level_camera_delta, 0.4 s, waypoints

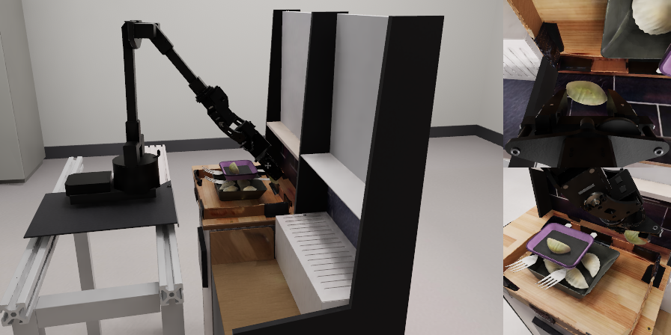R 54 370 1031, 68 73 -5, -7 13 99, 45. Camera 451, 0 33 94, 100 0 0

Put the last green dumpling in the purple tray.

R455482556501480494495
